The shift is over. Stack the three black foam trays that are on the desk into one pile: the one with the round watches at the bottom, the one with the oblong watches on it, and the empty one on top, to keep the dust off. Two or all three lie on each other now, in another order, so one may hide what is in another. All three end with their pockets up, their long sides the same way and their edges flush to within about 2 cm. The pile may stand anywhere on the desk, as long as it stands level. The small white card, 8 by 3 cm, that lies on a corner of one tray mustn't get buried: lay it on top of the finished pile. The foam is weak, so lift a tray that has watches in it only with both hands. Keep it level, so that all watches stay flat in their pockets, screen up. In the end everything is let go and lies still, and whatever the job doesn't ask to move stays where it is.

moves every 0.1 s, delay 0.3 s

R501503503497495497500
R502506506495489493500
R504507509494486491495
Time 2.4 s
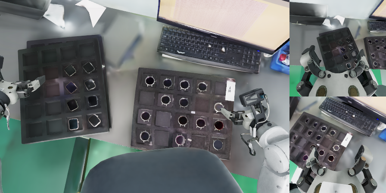C576 R582713303470560574593503536121e585697183 L411674316516558580598497483121e400685203

R505508510493485490495
R506508511493485490494
R505507511493485490500e550479527
R505507511493484489500e552471527
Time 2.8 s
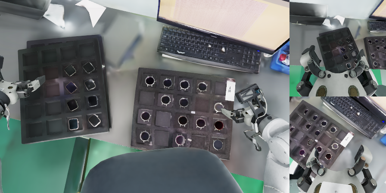C576 R583717305464570562585497552117e597695191 L411674316516558580598497483121e400685203

R507509509493484488500
R507509509492484489495
R506508510492485490495e537465535
R507506512493485490495e536460535
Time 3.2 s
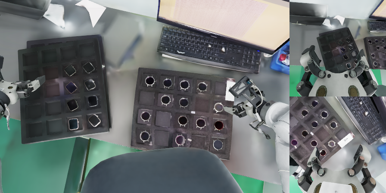C576 R584721309463581546570492571115e614687204 L411674316516558580598497483121e400685203

R510508510493484488500
R509507511493485489500
R507506511493486490500e508479537
R504502509497492494500e509479523
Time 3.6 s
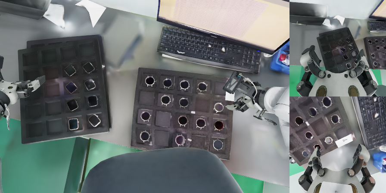C576 R585725312467590528551492586109e624676217 L411674316516558580598497483121e400685203

R506501508497493494495
R505504506495491494495
R501503508496491495500
R499501506499495497500e502488514
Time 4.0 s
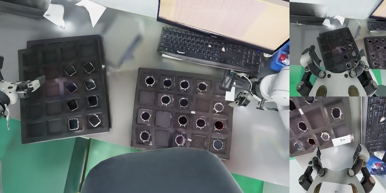C576 R588727314474595516536494593107e626670229 L411674316516558580598497483121e400685203

R499501505498495498500e504485513
R506502504497494495500
R505502507497494495500
R500503506497493496500
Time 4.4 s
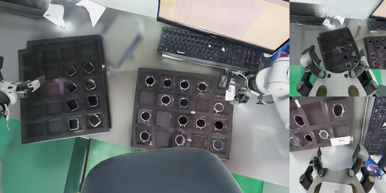C576 R587729316477597509526497597105e625668236 L411674316516558580598497483121e400685203

R499502505498495498500e501488513
R500499503e503489506
R504498501
hold
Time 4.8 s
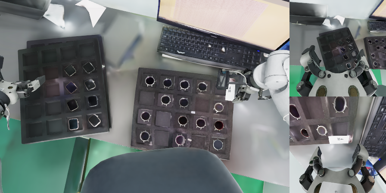C576 R588731318482598504517500598105e624666240 L411674316516558580598497483121e400685203

hold
hold
hold
R500508501
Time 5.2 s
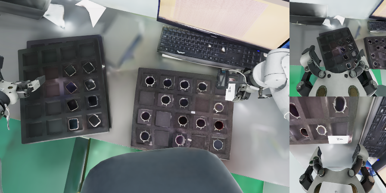C576 R589730318483598504517499598105e624664242 L411674316516558580598497483121e400685203

R500516501
R500524500
R500525500
R500516499
R500511500
R499511501
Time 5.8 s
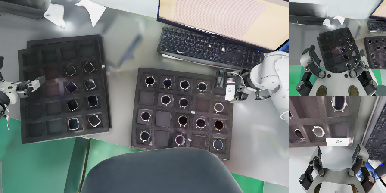C576 R589738319483598504517499598105e624665242 L411674316516558580598497483121e400685203

R499508500
R499503499e501496502
R499501499500500500460e502495502
R502499500500500499460
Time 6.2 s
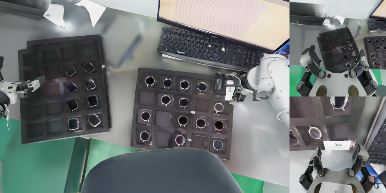C576 R589742319483598504517499598105e623665243 L411674316516558580598497483121e400685203

R501499501500500499460
R501501500500500499461
R500502499500500500472
R500502499500500500486
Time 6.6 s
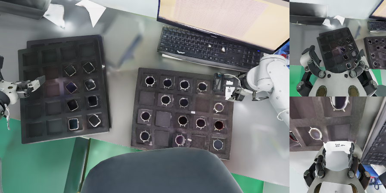C576 R589742319483598504517499598064e624664243 L411674316516558580598497483121e400685203

R501503498
R501503498
R501503498
R501503498499500499507
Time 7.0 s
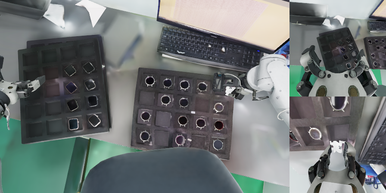C576 R589741319483598504517499599039e624664243 L411674316516558580598497483121e400685203

R501503498
R501502498
R501502498
R501502498
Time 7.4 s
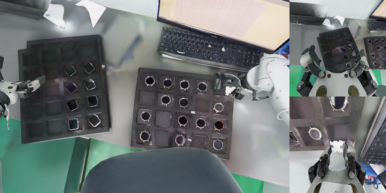C576 R589741319483598504517499599039e624664243 L411674316516558580598497483121e400685203

R501499498
R501496498
R501491499
R500485501
R500485503e506486501
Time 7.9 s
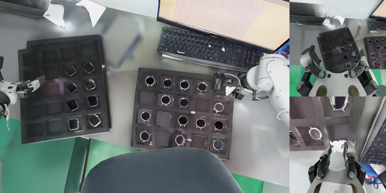C576 R589741318483599503517500599039e624663243 L411674316516558580598497483121e400685203

R500488503e506486501
R502492502
R500494502
R499497501
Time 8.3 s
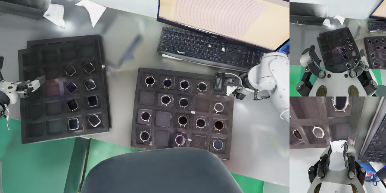C576 R589737318484599503517500599038e625661244 L411674316516558580598497483121e400685203

R499497502
R500497502
R500497502
hold
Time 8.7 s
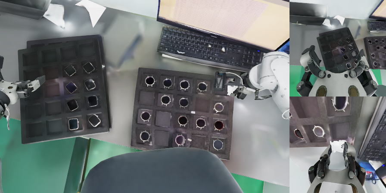C576 R589737318484599503517500599038e626659244 L411674316516558580598497483121e400685203

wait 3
R505500494500506501500 L494509500494499500493
R511499487500513501500 L487518499489498499493
R517501481500517499500 L483522500486497499486e474475504
R518501479500518499500 L481524500484496499490e469468505
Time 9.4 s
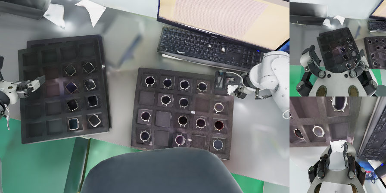C576 R589736318483598505520499598038e627658242 L410676315516561578599496484119e398683203

R519501477499518500500 L479526500482497500485
R520501478499518500500 L480527500482497499490
R520501478499518499500 L480525501484496499486e482472514
R519500478499518499500 L481525500484496499490e482469513
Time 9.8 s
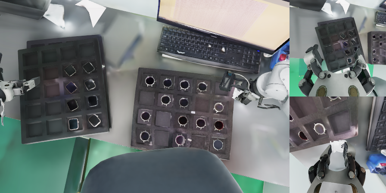C576 R596735311484598509545499589038e632653234 L403686315514577563599490490102e390674206

R519500478499518500500 L478526499483496500485
R519501477499518500500 L479525500483496499490
R520501477499519499500 L481524501483497499486e493476524
R519501477499519499500 L481524501483497499490e491468525
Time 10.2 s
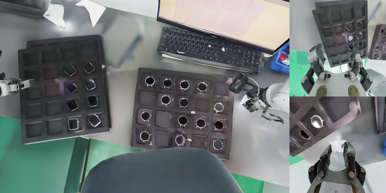C576 R603735304487598513568499573038e636645226 L395697314514589543599486498085e384664213

R519501477499518499500 L477524500483496500485
R519501477499518499500 L478524500483496500490
R520501478499518499500 L480524500484496500486
R520501478499518499500 L481524501485496500491
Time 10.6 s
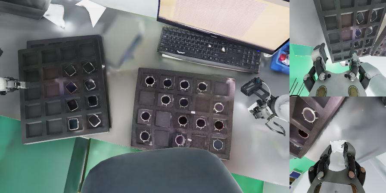C576 R610734296491598516586500552038e638636220 L388708313515597520598483506068e383656223

R518509479499517499500 L485526501488497500491
R515516481499515500500 L488527501491498500495
R508521487499508500500 L495516500495499500500
R505521494 L499504500
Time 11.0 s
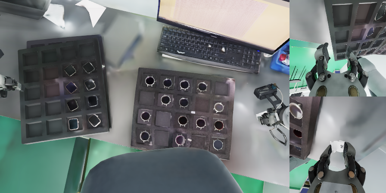C576 R618735289496598518596499527038e638629216 L380719313516599500598484514053e385649235

R500522497 L500498501
R499522498 Le498491501
R499521498 Le497489501
R499520498 L496499499
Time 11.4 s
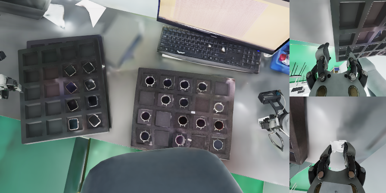C576 R620743286497598518598499520038e638630216 L379723313516599496598484516051e388648240

R500513498499500500540
R500505498499500500540
R500502499500500500540
R500501499500500500532
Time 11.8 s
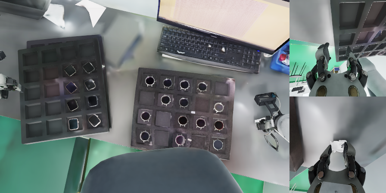C576 R620749286497598517598499520050e638634218 L379723313516599496598485516051e388647241

R500501499499500500520
R500502498499500500509
hold
hold
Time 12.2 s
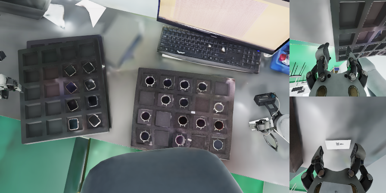C576 R620749286497599517598499520100e638634218 L379723313516599496598484516051e388646241

hold
hold
R500500500
hold
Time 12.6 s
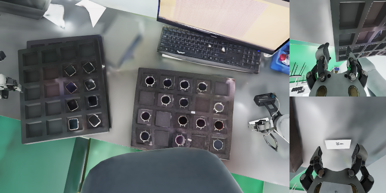C576 R620750286497599517598499520101e638634218 L379723313516599496597484516051e387646241

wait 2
R500491500500500500486
R500484500500500500486
R501485502501500500490
R501488502501500500461
R500488501500500500462 Le499491501
R500488502501500500475 Le498489502
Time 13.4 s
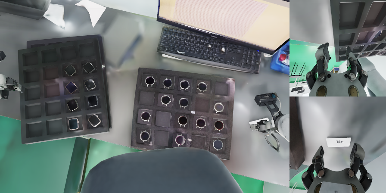C576 R620746285497599517598500520088e638632217 L379723313516599496597484516051e387645241

R501490503501500500493 L497500499
R501491502
R500492502
R500492501
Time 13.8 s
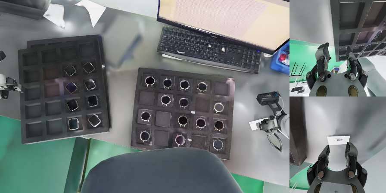C576 R620743285497599516598500521051e638630216 L379723313516599496598485516051e387644241

R500492501
R501493502 Le499491502
R500496502 Le499491501
R500498501 L497499499
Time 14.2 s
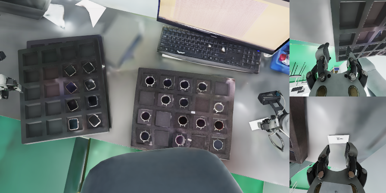C576 R620740285497599516598500521050e638629215 L379723313516599496597485516051e387643241

R500498501
R500498501
R500498501
hold
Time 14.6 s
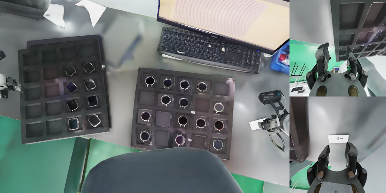C576 R620739286497599517598500521050e638628215 L379723313516599496598485516051e387642242

hold
hold
hold
hold
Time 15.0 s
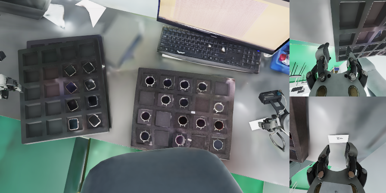C576 R620739286497599517598500521050e638628215 L379723313516599496597485516051e387641242

R500488500
R500476500
R496466505
R490463507
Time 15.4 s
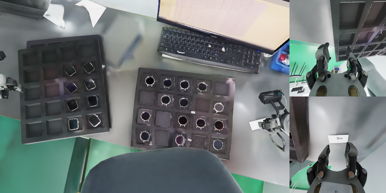C576 R620738285497599516598500520050e638627214 L379723313516599496597484516051e387641242

R481470512502500500500
R476478514
R470485514502500502500
R468489516502500502500
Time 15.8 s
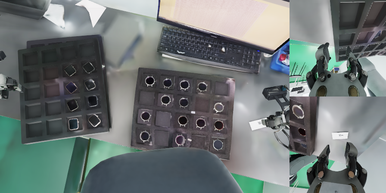C576 R616724288498599517598499519050e638624212 L379723313516599496597484516051e387641242

R467493515502499502500
R465495517502499502500
R466498516501499502500
R465498517502499502500
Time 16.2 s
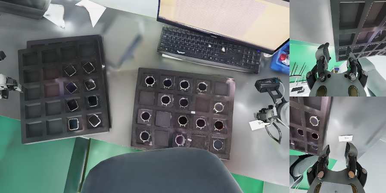C576 R605719293496598519598500519050e638628215 L379723313516599496597484516051e387641242

R465499516
R464500516502499502500
R463500516502499503500
R464500516502499503500
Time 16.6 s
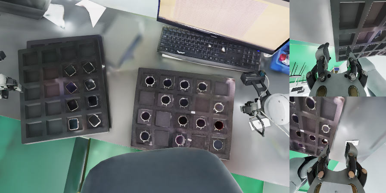C576 R592718299496598521598500518050e637638222 L379723313516599496597484516051e387641242

R465500517502499502500
R466500516e487531524
R464500515501500502500e485529524
R463501514501500503500
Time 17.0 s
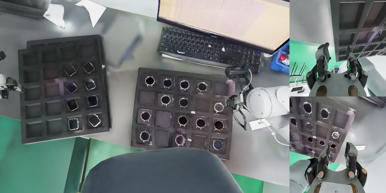C576 R579718305494597523598502518050e634649231 L379723313516599496597484516051e387641242

R464502513501499503500
R464501514
R465501513501500502500
R464500513
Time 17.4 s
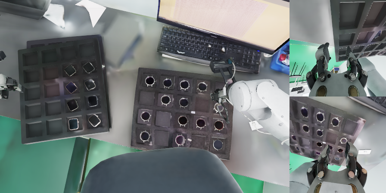C576 R566718310492597525598504518050e628658240 L379723313516599496597484516051e387641242

R464501511501499501500
R463500511e482502526
R463501510501499501500e482499525
R466499512502499501500
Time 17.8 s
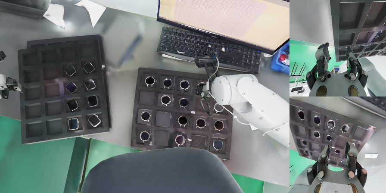C576 R553719315491596526598505517050e620663249 L379723313516599496597484516051e387641242

R465500510502500501500
R464501509
R463502507501499501500
R463501508
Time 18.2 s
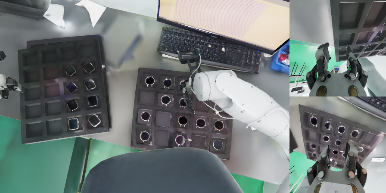C576 R539719318489595528598506517050e611665258 L379723313516599496597484516051e387641242

R463501507501499501500e476498519
R463501506e474503516
R465501506502499501500
R463502504
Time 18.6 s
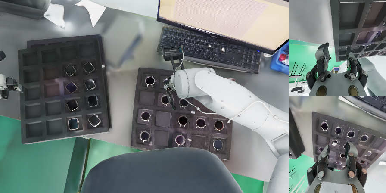C576 R525719321488595529598507517050e601667265 L379723313516599496597484516051e387641242

R462504501
R461503501500500502500
R461503501
R461505499
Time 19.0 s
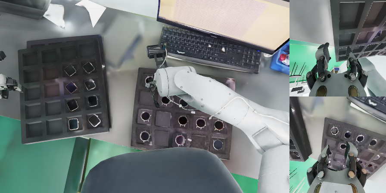C576 R512719324488594531598507517050e589671269 L379723313516599496597484516051e387641242

R462504500
R462503500500500501500
R462503500
R462504499500500502500
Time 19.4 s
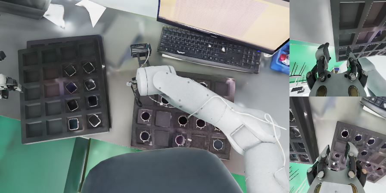C576 R497720325486594532598508517050e575675270 L379723313516599496597484516051e387641242

R463503501
R463503501
R463501501501499501500
R462500501
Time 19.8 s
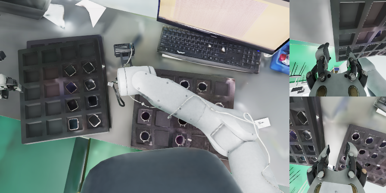C576 R483721325485593533598510516050e562676269 L379723313516599496597484516051e387641242

R477501500
R479500500
R478501503501500500500
R476500500
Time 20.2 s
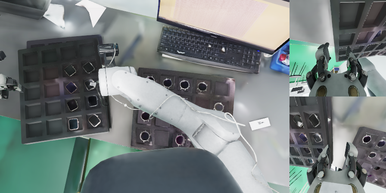C576 R471722325484593533598511517050e550674268 L379723313516599496597484516051e387641242

R485500499
R488499500
R488500501501500501500
R488500500
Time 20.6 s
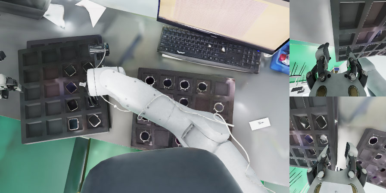C576 R464722326484593534598511517050e543672267 L379723313516599496597484516051e387641242

R490501499
R491502499
R492500499
R492500500
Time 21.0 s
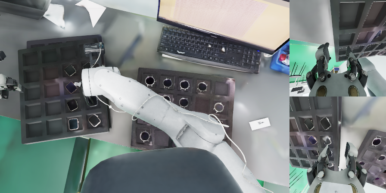C576 R460722326484592535598511516050e539671266 L379723313516599496597484516051e387641242

R492500500
R493500500
R496499500
R498499500
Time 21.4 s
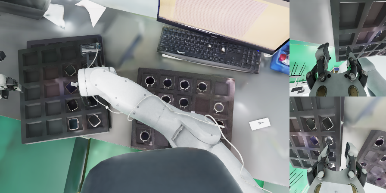C576 R458722326484592535598511516050e537670266 L379723313516599496597484516051e387641242

hold
hold
hold
hold
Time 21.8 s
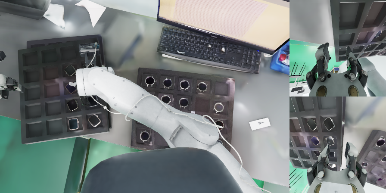C576 R456722326483592535598511517050e535670265 L379723313516599496597484516051e387642242

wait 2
R500509499 L500509500
R500517498 L500517500
R500526495 L501524497
R500525495 L502524497
R500520495 L501519497
R500516496 L501515498
R500514496 L501513499
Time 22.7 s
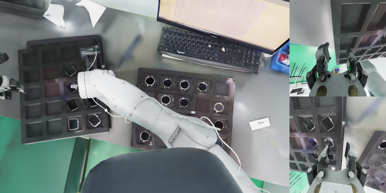C576 R456729326483592536598511517050e534672263 L379730313516599496597484516051e389644243

R500510497 L501509498
R500505497499500500460 L500505498500500500460
R500501498500500500460 L500502499500500500460e500496501
R500501498500500500462 L500501499499500500462e500496502
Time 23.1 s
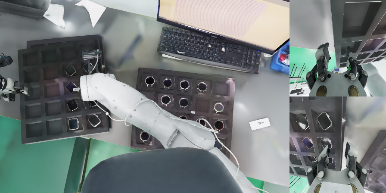C576 R456734326483592535598511517050e534674261 L380735313516599496597484516051e390646244

R500502498499500500481 L500499500500500500480
R500502498499500500481 L501500500500500500480
R500502499499501500481e498503496 L501500500500500499480
hold
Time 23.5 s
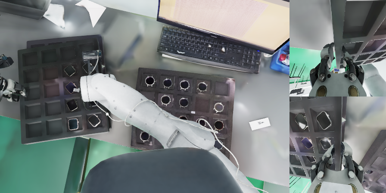C576 R456734326483592536598511517020e533674261 L379735312516599496598485516021e390646244

R500501498
hold
hold
R500499499 L501497500
